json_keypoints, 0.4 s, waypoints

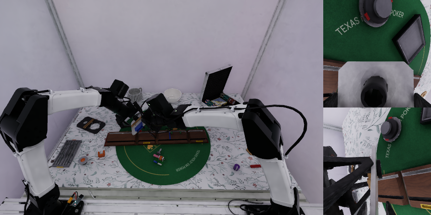R 345 95 138, 54 59 -60, -16 -64 -76, 23. L 383 145 107, 30 -46 -83, 45 -70 55, 89. Camera -167 -1 655, 76 2 -65, 2 -100 0
{"right": {"points": [280.0, 24.6, 210.8, 348.2, 108.5, 154.5, 341.5, 81.1, 122.0]}, "left": {"points": [347.5, 200.8, 207.4, 408.0, 106.9, 137.5, 358.8, 183.5, 77.3]}}

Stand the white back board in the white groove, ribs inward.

{"right": {"points": [283.8, 28.0, 210.0, 352.0, 112.1, 154.2, 345.6, 85.7, 122.3]}, "left": {"points": [348.4, 200.8, 207.8, 406.2, 110.9, 134.9, 362.6, 178.8, 81.0]}}
